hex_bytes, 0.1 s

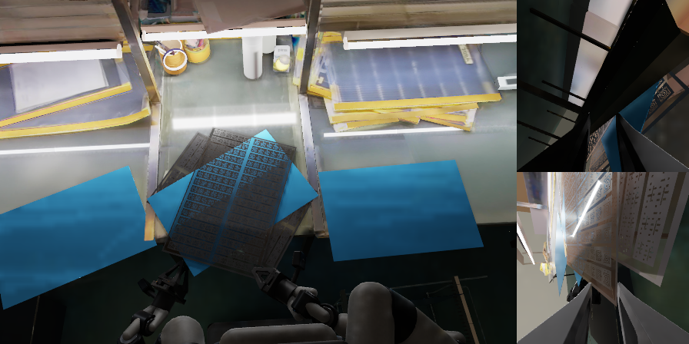R -4 1197 259, -69 45 56, 46 88 -13, 27. L -227 1266 292, 40 10 91, -36 -90 26, 27. Camera 1224, 0 90 43, 100 0 0

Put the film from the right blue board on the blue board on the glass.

8128297BA7FC809804AFF800800800800800800B15
